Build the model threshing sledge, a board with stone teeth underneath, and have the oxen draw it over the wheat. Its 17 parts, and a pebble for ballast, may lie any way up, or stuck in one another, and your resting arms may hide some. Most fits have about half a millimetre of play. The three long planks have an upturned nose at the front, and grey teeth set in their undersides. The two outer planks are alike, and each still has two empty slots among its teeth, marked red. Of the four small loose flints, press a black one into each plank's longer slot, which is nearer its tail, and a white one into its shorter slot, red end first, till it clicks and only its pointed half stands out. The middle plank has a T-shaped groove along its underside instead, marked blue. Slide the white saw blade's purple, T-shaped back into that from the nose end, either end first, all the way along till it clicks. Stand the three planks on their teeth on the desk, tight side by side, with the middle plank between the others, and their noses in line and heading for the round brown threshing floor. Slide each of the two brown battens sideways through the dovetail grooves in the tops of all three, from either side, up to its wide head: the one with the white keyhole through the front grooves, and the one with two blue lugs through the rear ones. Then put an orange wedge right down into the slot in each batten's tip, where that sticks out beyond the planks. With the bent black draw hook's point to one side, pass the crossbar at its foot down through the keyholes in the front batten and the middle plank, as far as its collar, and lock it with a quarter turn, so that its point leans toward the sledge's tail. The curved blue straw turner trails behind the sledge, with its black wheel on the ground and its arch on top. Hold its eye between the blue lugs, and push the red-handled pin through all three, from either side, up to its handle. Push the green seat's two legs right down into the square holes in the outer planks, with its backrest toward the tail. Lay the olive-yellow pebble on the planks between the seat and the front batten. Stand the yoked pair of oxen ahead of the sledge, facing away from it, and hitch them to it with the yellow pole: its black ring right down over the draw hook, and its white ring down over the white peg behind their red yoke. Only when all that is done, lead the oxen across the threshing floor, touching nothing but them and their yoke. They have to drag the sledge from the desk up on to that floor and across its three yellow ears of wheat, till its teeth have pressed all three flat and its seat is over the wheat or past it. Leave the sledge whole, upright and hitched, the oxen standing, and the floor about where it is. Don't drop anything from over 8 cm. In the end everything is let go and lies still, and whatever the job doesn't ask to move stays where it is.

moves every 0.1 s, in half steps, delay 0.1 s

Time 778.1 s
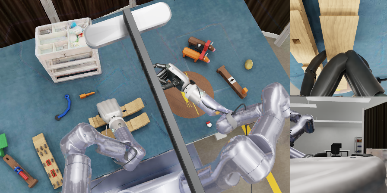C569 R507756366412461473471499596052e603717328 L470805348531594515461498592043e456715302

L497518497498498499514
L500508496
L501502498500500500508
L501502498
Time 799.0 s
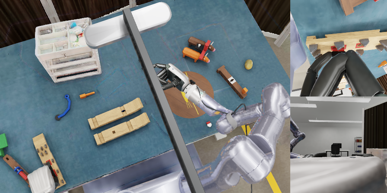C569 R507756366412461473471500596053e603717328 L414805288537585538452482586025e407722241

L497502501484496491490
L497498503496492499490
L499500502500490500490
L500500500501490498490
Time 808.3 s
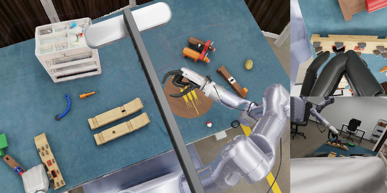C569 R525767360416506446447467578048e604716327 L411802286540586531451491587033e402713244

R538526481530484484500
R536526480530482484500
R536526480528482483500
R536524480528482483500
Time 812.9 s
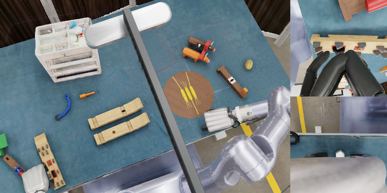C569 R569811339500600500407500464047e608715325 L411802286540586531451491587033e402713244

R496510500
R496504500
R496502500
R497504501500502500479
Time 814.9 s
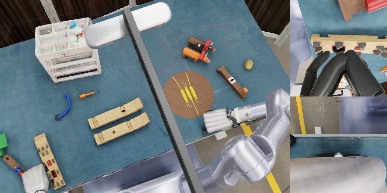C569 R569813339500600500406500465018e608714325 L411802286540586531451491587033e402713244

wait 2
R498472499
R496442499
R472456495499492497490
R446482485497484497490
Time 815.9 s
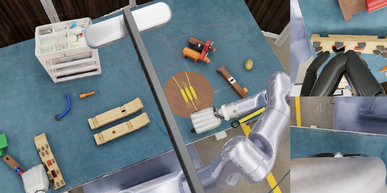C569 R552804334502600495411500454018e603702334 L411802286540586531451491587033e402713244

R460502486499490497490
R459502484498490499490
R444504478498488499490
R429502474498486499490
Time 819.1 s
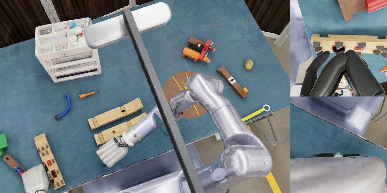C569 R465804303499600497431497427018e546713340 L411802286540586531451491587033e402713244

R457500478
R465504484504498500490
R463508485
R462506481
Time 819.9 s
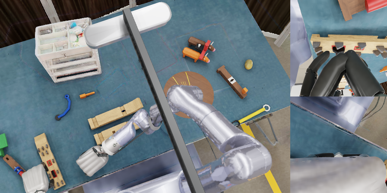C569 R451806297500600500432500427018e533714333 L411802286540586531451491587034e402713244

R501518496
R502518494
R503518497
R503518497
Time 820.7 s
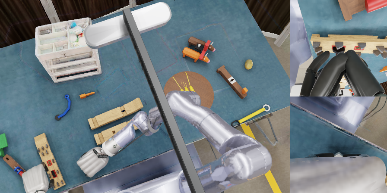C569 R451810297500600500432500427018e532718330 L411802286540586531451491587034e402713244

hold
R503504497
R503504497
R501502498
hold
R501512496
R501522496
R503516497500498500514
R503506499
R501502498500498500512
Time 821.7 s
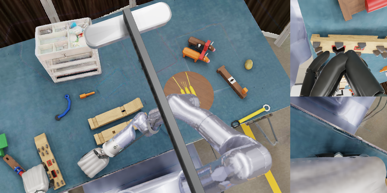C569 R451812297500600500433500426020e532720329 L411802286540586531451491587034e402713244

R501502498500498500506
R501500498502500501513
R503500499503500499512
R503500499499500497507
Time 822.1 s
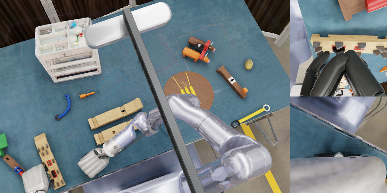C569 R451812297500600500433500426030e532719329 L411802286540586531451491587034e402713244

hold
R500490500
R500478500
R497470501
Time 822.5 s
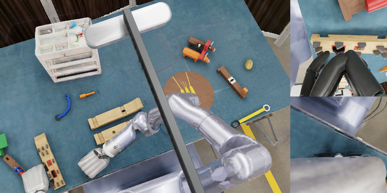C569 R452810296501600499433500426031e532718330 L411802286540586531451491587034e402713244

R499470504
R499482504
R499496504
hold
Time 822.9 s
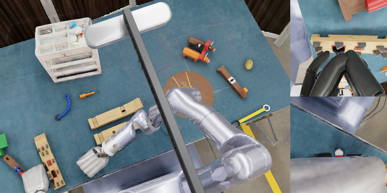C569 R452807297500600500433500426031e534715333 L411802286540586531451491587034e402713244

hold
R522488515499508504500 L498492499502510501507
R543476532495516507500 L498484499501520503507
R553472545491524505500 L493480495500524506505
R536480534494518504500 L494484498500516504500
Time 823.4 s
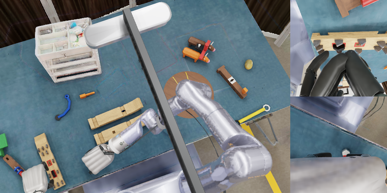C569 R459803301496600498427496432031e544715338 L411800286542586528461489592036e401710244

R537480530494516504500 L494486498500516504505
R549474535495518507500 L497482497502520505505
R556474542493522506500 L493480495502522505500
R539482531495516502500 L494486498500516504500
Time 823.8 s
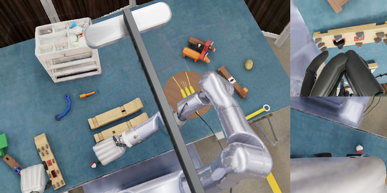C569 R468797307491599494420490441031e561717341 L411796286543587523474487596038e400706245

R537480530495514502500 L494486498501516507500
R547474534493518506500 L499486497501520507500
R554472543493522506500 L497482497501522507500
R538480528496516505500 L499486497502516505500
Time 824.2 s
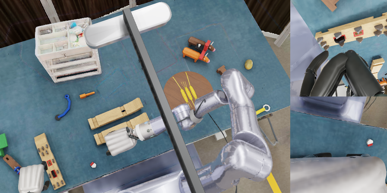C569 R477793314488599491414485452031e576716340 L411794285543589518488486598038e399704246

R536480529495514507500 L499488497503514508500
R548474532493518506500 L503488497504518510500
R557472540493520506500 L501486496504520510500
R538480528496514505500 L501490496503514508500
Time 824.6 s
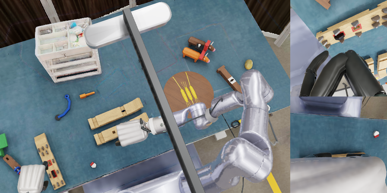C569 R486788321482598489409479463031e588714338 L411791285540590516500482598038e399702246

R514492512499506502500 L505490498506516513500
L512488496510524519500
L517490494511526522500
L522494494513522522500
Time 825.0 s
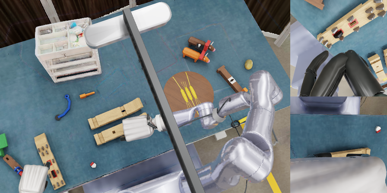C569 R488787322481598489409478466031e592713337 L413789285529594516519478596038e399704245

L526498493516520524500
L528502494516518524500
L532504496516514524500
L534506496517512526500
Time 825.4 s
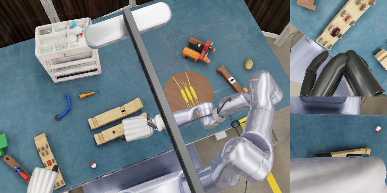C569 R488787322481598489409479466031e592713337 L419789284510596526538472588038e402712241

L536510497518512525500
L538510498518512525500e521540463
L539512500517512528500e523538464
L539516500514510529500
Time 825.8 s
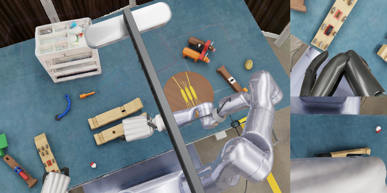C569 R488787322481598489409479466031e592713337 L425790284494593537551471581038e406719236

L543520504512508529500
L547524506511508530500
L553530508507506531500
L556534512504504532500
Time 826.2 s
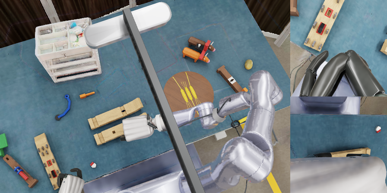C569 R488787322481598489409479466031e592713337 L433795285474585545562479575038e412727233

L554534515503502529500
L546532514501502524500
L537526510500500517500
L519516506501500509500
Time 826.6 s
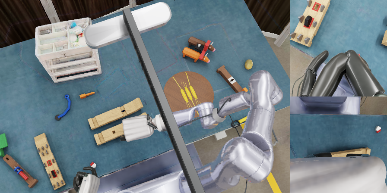C569 R488787322481598489409479466031e592713337 L442801288459578547567490574038e418734233

L517512505501500509500
L517512507499500513500
L519514506499500508500
L514512503500498506500e513508488
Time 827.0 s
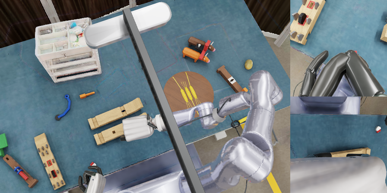C569 R488787322481598489409479466031e592713337 L446803289454575548568495573038e421737233

L512510503501498509500e514508486
L512510503501500509500
L514510503500500506500
L512508503500500506500
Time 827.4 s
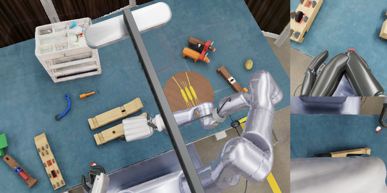C569 R488787322481598489409479466031e592713337 L448805290449571548568499574038e424739231

L506506502
hold
hold
hold
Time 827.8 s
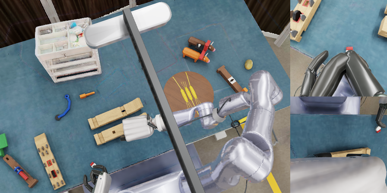C569 R488787322481598489409479466031e592713337 L449806290448571548568500574038e426740232

hold
L516510513500498500500
L530516523500494500500
L533516524
L519508512
L501512509
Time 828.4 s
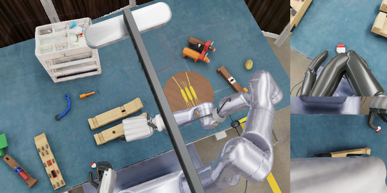C569 R488787322481598489409479466031e592713337 L454808294447571547566500575038e429743232

L491516512
L493514512e507502492
L496510509e506500490
L494510504
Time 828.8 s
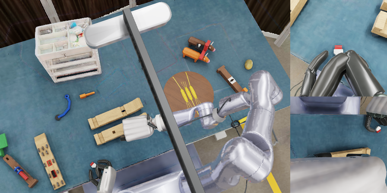C569 R488787322481598489409478466031e592713337 L452811296447571547566500575038e431744232

L493510506
L495506507
L499502504
hold
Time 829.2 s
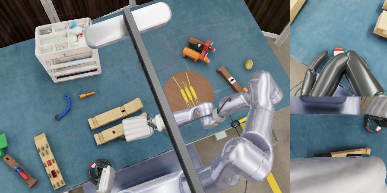C569 R488787322481598489409478466031e592713337 L451812297447571547566499576038e431744232

L497504501498498499482
L497506503498498499482
L497506503500500500483
L501506503500502500491
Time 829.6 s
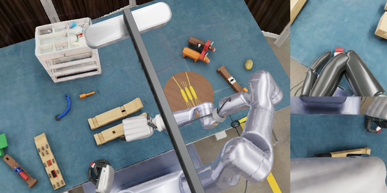C569 R488787322481598489409478466031e592713337 L450813297446571546565499576020e431744232

L504504500498502499483e501498487
L505502498498500499486e500496485
L501502496497500501486
L501502498500500500486
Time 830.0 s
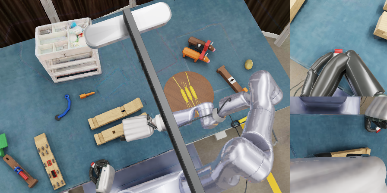C569 R488787322481598489409478466031e592713337 L451813297446571546565500576017e432744231

hold
hold
hold
hold
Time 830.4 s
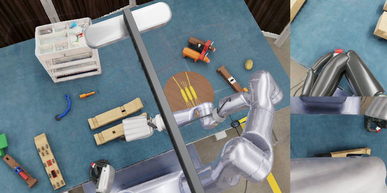C569 R488787322481598489409478466032e592713337 L451813297446570547565499576017e430743230

L499472497
L499442497499500497490
L480444496501494481490
L465462495501488470490
L459474494502486468490
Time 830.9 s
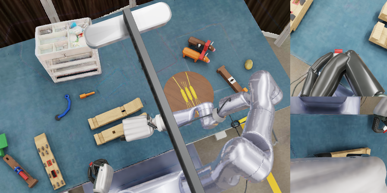C569 R488787322481598489409478466032e592713337 L449804296454577544561492579017e424738229

L462480493503486467490
L461482495504484469490
L463482496504484469490
L462482498504486469490
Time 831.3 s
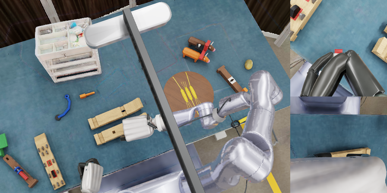C569 R488787322481598489409478466032e592713337 L441800295473587541546474585017e419734228

L462484498504486469490
L462484498504484469490
L463486500504484469490
L463486500504484469490
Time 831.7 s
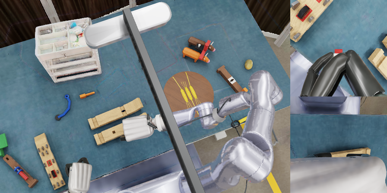C569 R488787322481598489409478466032e592713337 L435799294489591540531465588017e417731227

L463488500506484470490
L463488500506486468490
L463488500504486469490
L461486501503484471490
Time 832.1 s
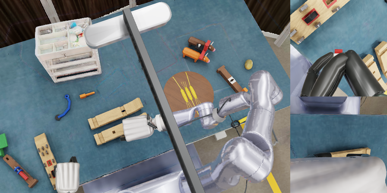C569 R488787322481598489409478466032e592713337 L429797294508590542511457590017e414728226

L464486503504484469490
L465490501504486467490
L463490500504486469490
L462494504503486471490
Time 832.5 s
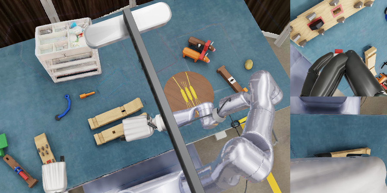C569 R488787322481598489409478466032e592713337 L422795294525585547489455588017e412725226

L463496507502486468490
L460502508502488468490
L460506510502490468490
L461510512501490470490
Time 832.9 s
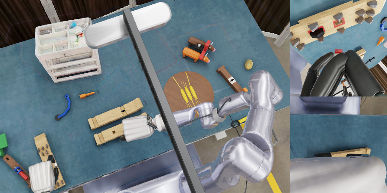C569 R488787322481598489409478466032e592713337 L415796295542575551469459586017e409722227

L465508512501492475490
L473506509501494481490
L483510506499498491490
L490512504
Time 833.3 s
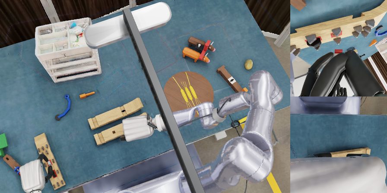C569 R488787322481598489409478466032e592713337 L410798297550568553459464584017e408721228

L493512506501500498490
L498512506501498496490
L498512506
L498512506501500496490
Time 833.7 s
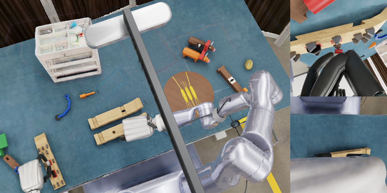C569 R488787322481598489409478466032e592713337 L409801297551567554458465584017e409722229

L499506504
hold
L500498504
L500498504
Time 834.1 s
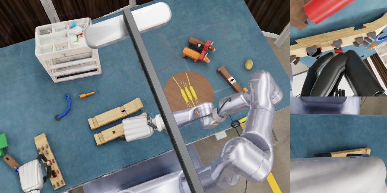C569 R488787322481598489409478466032e592713337 L408802298552566554458465584017e409723229

hold
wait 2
L499504502
L497510501
L500512500
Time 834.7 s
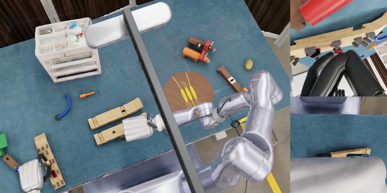C569 R488787322481598489409478466032e592713337 L408803298552566554458465583017e410724230

L500510500
L501506498
L501502496
L504500495
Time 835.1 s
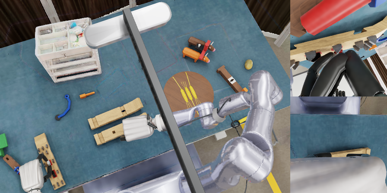C569 R488787322481598489409478466032e592713337 L408804298552566554458465584017e410724230

L505500493
L501502496486500492490
L500504500472500484490
L495500502467502485490
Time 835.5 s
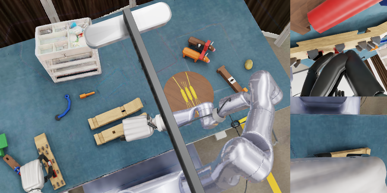C569 R488787322481598489409478466032e592713337 L409805298556567549456475586017e407720231

L496500500467502485490
L494502498480496490490
L496502499493492497490
L501502498498490499490
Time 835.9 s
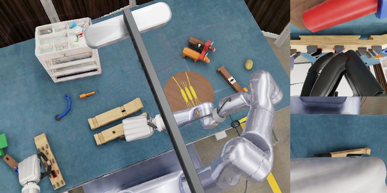C569 R488787322481598489409478466032e592713337 L408805298559570540453491588017e402710235

L501502498501488498490
L501502498501498498490
L503502499500510500490
L501502498497516501490
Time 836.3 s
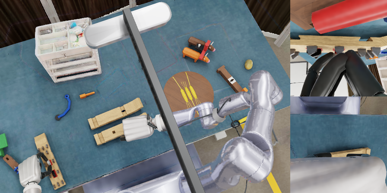C569 R488787322481598489409478466032e592713337 L408805298559569541451490587017e402711235

L501504498497516503490
L499504497499516504490
L501504498499514502490
L501504496497500501490
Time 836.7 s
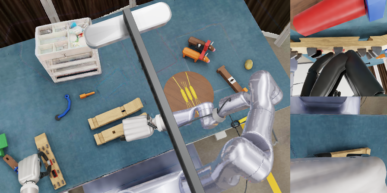C569 R488787322481598489409478466032e592713337 L408805298563570535460490591017e401710236

L501504496498486499490
L501504496499488497490
L501502496
hold
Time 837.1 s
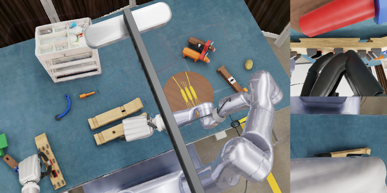C569 R488787322481598489409478466032e592713337 L408806298561570538455491589017e402711236

hold
L501502498
L501506498
L499508497
L501508498
L501504498
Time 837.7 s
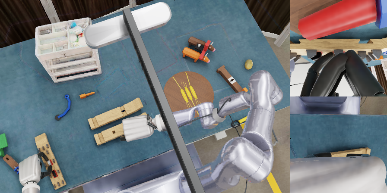C569 R488787322481598489409478466032e592713337 L408806298561570538455491589017e402711236

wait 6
L500504500
L500506500
L501506498
L501506498
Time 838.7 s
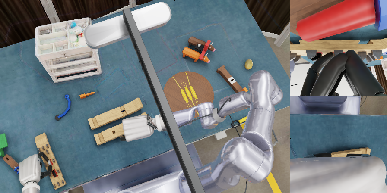C569 R488787322481598489409478466032e592713337 L408806299560570538455490589017e402711236

L501506498
L501504498
L501504498
L501506498
L501506496
L501506496
L501506498
L501504498
L501504498
L501506498
L501506496
L501504496498500499514
L501502498
L501502498498500499507
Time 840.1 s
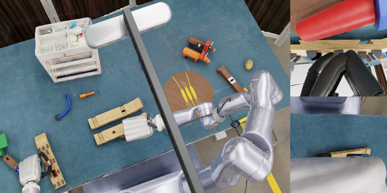C569 R488787322481598489409478466032e592713337 L408806299560570539455490589020e402712236

L503504497
L504504495498500499505
L502504494498500499505
L501504496
